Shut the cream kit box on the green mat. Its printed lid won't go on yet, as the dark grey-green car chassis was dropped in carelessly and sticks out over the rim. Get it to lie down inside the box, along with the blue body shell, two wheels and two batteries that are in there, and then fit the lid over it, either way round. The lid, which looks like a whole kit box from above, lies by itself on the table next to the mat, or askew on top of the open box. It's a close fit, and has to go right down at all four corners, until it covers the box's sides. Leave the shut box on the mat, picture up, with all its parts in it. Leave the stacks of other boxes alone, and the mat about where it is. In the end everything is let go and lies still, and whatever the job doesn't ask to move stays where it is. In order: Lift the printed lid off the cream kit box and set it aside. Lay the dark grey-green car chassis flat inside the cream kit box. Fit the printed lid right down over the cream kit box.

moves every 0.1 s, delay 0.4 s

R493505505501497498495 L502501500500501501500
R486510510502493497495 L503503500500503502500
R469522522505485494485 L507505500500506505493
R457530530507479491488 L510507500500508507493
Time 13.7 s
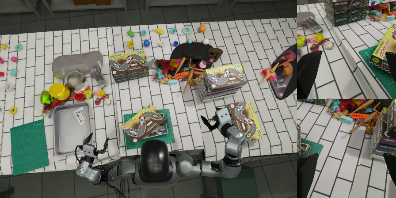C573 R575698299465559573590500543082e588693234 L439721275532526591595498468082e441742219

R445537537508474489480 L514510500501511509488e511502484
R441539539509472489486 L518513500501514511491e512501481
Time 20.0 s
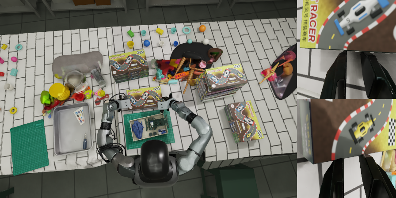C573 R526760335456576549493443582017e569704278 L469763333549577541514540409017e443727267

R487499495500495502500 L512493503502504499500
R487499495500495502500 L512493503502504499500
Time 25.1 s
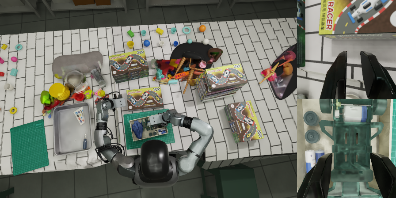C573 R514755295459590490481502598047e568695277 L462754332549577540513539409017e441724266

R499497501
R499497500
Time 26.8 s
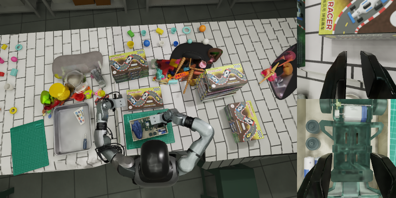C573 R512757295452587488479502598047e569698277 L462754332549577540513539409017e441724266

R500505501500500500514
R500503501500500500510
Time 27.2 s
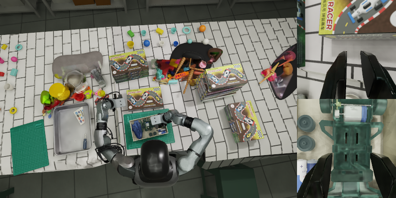C573 R512761295449585488478501598048e569701277 L462754332549577540513539409017e441724266

R501503499
R501502499
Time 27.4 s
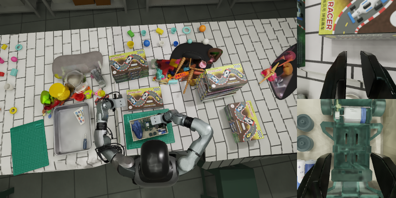C573 R512761296449585488478500598056e569701278 L462754332549577540513539409017e441724266

R501502500
hold
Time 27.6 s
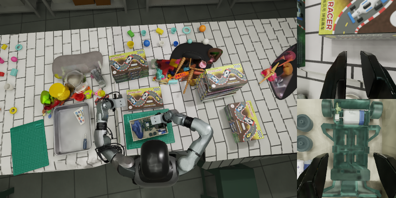C573 R512761296449585488478500598056e569701278 L462754332549577540513539409017e441724266

hold
hold
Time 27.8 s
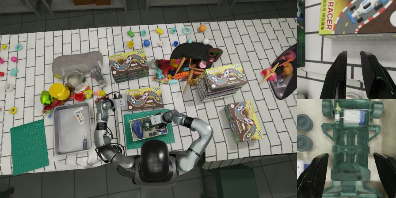C573 R512762295449585488478501598056e569702278 L462754332549577540513539409017e441724266

R501494500
R501487500
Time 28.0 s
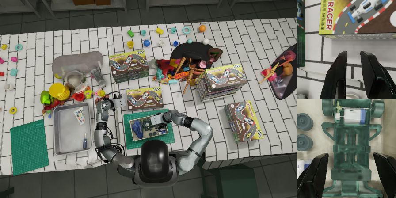C573 R513761296450586489479500598056e570701277 L462754332549577540513539409017e441724266

R504472505503500500490
R505460510505501501490
R513459528514503502470
R519465542522504503475
R525478558531504504480
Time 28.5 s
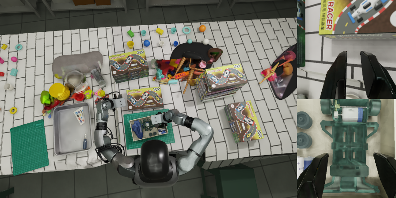C573 R514757297450586491478498598050e571698276 L462754332549577540513539409017e441724266

R527486568537505504493
R526500568537505503500
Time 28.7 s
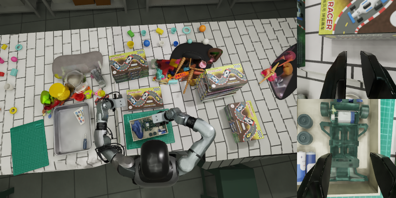C573 R515751300449586496480493598037e572696274 L462754332549577540513539409017e441724266

R526508567536505503500
R520512551528503502500
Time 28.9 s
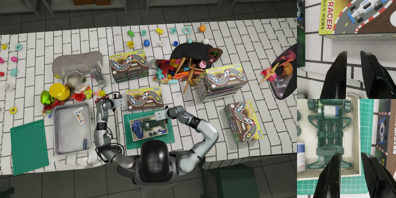C573 R520747309448585511483477596021e575696272 L462754332549577540513539409017e441724266

R515510538521502502500
R508503521512501501500
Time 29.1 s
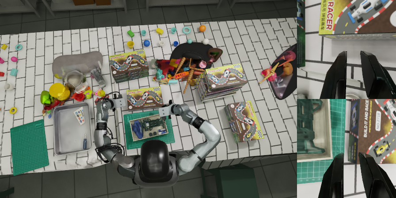C573 R525748320447579531487457589018e576698271 L462754332549577540513539409017e441724266

R504499510506500500500
R502496504
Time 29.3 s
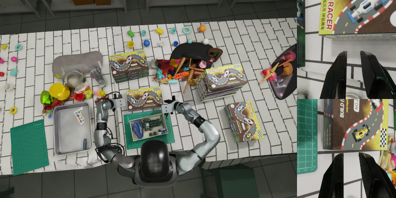C573 R529752330448572546490442581018e577701272 L462754332549577540513539409017e441724266

R500497502
R500497502
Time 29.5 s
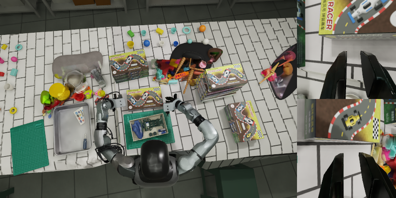C573 R531753334448568552491435575018e576704272 L462754332549577540513539409017e441724266

R500497502
R500497502
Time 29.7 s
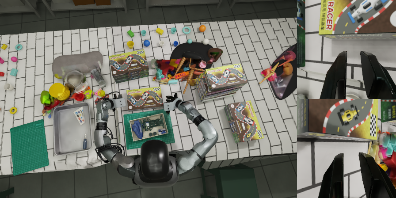C573 R531753335448567553490434575018e576704273 L462754332549577540513539409017e441724266

R500497502
R500498501
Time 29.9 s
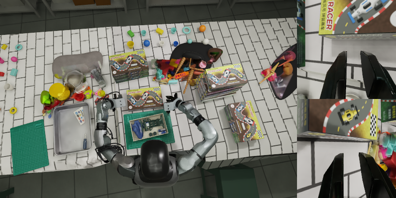C573 R531753335448567553490434574018e576704273 L462754332549577540513539409017e441724266

hold
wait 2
R498505500 L502504501501501500500
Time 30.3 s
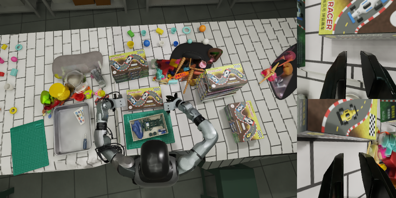C573 R531753335448567553490434574018e576704273 L462754332549577540513539409017e441724266

R496510499500501500500 L505508503501503500500
R492518498 L508515505501504500500
R491524497499502500500 L510519505501504500500
R488522496 L513516504501503500500
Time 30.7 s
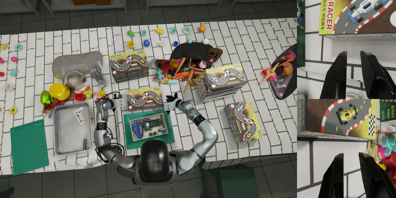C573 R531753335448566553491433574018e576704273 L462754332549577541513540409017e441724266

R487516495 L515512502
R486509494 L516509500
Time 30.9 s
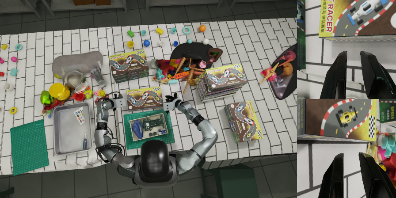C573 R530754336448566554492433573018e575705274 L464756333551576540511540409017e442725267

R486507492 L517506500
R490504494 L513504500
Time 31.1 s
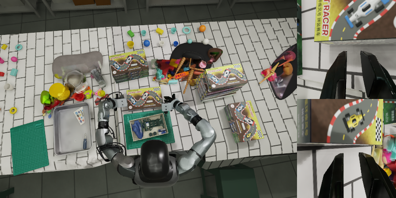C573 R527759335448566555493433574018e574707275 L466758334552575540509542410017e444726268

R490502493 L512503499
R486499493498497501500 L514500498
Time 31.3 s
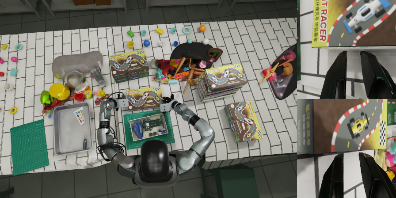C573 R525759335448566555493433574018e573708275 L468760334552575540509542410017e444726268

R483496492498496502500 L516498499
R481487489498495503500 L518488496500503498500
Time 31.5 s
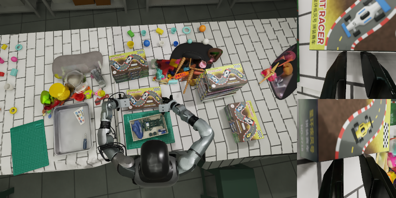C573 R526760335451567557493432573018e573708276 L469760334550576541510542410017e444727268

R478478485498494504500 L520480493500504498500
R480468478498493505500 L522468485500505495500
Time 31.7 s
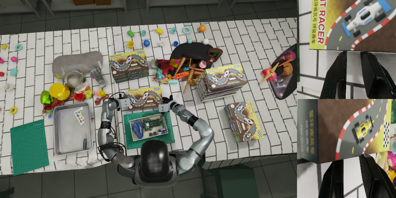C573 R526760335453567557493432573018e573707276 L469760334549577541511541410017e444727268

R482464471497491507500 L523463477500506492500
R484467460496488509500 L525465466500507488500
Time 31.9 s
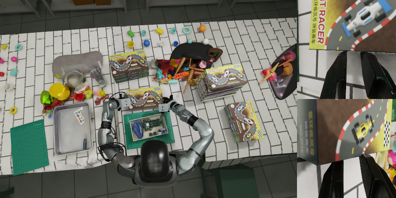C573 R526760335454568557493433574018e573706276 L469759334548577541512541410017e443726268

R484473453495485511500 L526471457499508486500
R484483445494482513500 L526479449499508484500
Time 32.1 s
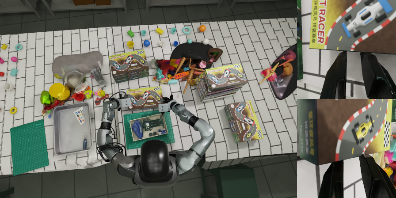C573 R526755334454568557494434574018e574704274 L469755333547578542512541410017e442725266

R485489440493481515500 L527483445500508482500
R486495435492480516500 L528486442501508480500
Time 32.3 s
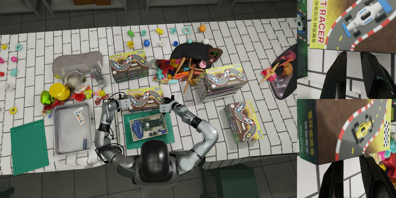C573 R528749330452568556494434575018e578700270 L471749328551576541513541410017e439724263

R486497434492479516500 L528483442502508479500
R489498436492479516500 L524480445504508479500e497513451
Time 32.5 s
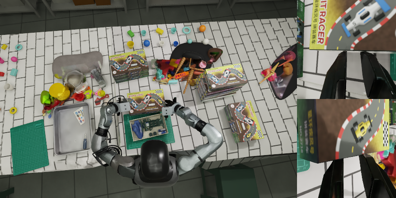C573 R529745323446566552494435576018e582698265 L472746320556573538514537408017e435723257

R491498438493479516500 L519477448506508480500e503520452
R490496448494481515500 L512478460507506485500
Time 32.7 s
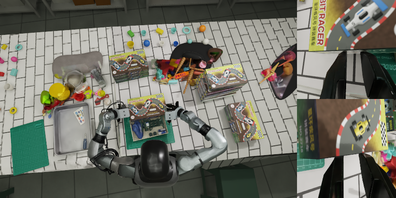C573 R530745314439564547494437578018e585697259 L474747309563569535517532407017e432724248

R490496458495484513500 L506483470506505490500
R489496473496489509500 L505488484504504494500
